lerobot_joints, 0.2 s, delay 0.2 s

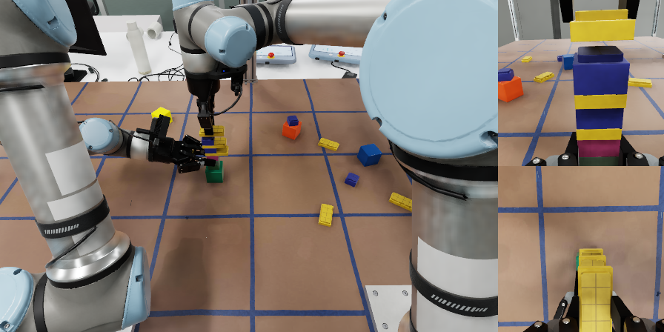R joints 125 -67 83 -107 -91 125, 460 107 192, 0 0 -100, -100 0 0, 31. L joints -73 -115 -126 -74 22 139, 460 110 81, 1 -97 -26, -100 -1 -1, 32. Camera -138 6 668, 69 0 -72, -1 -100 -1
{"right_j1.pos": 125.2, "right_j2.pos": -66.6, "right_j3.pos": 82.6, "right_j4.pos": -107.2, "right_j5.pos": -91.2, "right_j6.pos": 125.2, "right_grip.pos": 35, "left_j1.pos": -73.3, "left_j2.pos": -115.5, "left_j3.pos": -126.5, "left_j4.pos": -73.8, "left_j5.pos": 21.8, "left_j6.pos": 138.5, "left_grip.pos": 36}

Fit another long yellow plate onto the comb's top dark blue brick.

{"right_j1.pos": 125.2, "right_j2.pos": -66.4, "right_j3.pos": 83.7, "right_j4.pos": -108.6, "right_j5.pos": -91.2, "right_j6.pos": 125.2, "right_grip.pos": 0, "left_j1.pos": -73.3, "left_j2.pos": -115.5, "left_j3.pos": -126.5, "left_j4.pos": -73.8, "left_j5.pos": 21.8, "left_j6.pos": 138.5, "left_grip.pos": 0}
